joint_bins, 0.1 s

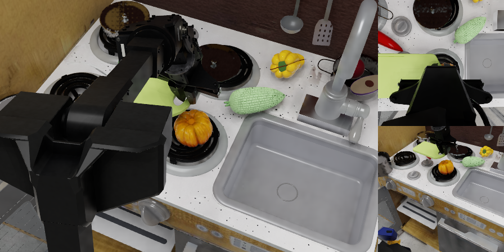R joints 15 23 5 -8 46 21, 398 93 166, 31 -4 -95, -2 -100 3, 10. Camera -5 -86 672, 55 24 -80, 41 -91 0

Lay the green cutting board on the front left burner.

141 138 118 123 130 145 0
